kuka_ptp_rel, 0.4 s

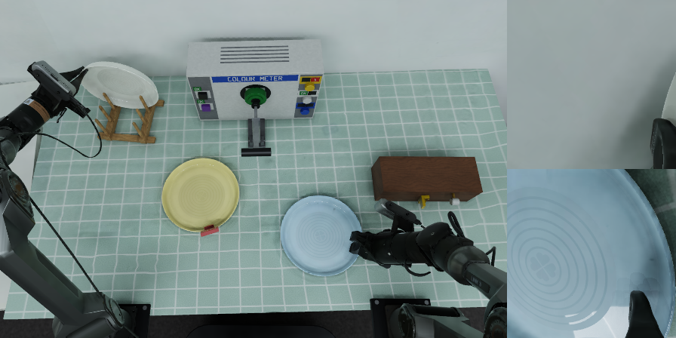R joints -5 77 -12 48 31 -29, 151 -225 19, 13 37 -92, -34 -86 -39, 27. L joints 30 121 -77 78 -54 -15, 533 401 163, 88 -40 -26, -47 -64 -61, 2. Camera 3 -5 858, 38 2 -92, 0 -100 -2

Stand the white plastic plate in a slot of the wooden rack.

R: PTP_REL {A1 -0.45, A2 -0.09, A3 -0.68, A4 -1.05, A5 0.79, A6 0.86}
R: GRIP(26.3)
L: PTP_REL {A1 -0.02, A2 -0.01, A3 0.00, A4 -0.06, A5 0.16, A6 0.06}
L: GRIP(23.5)
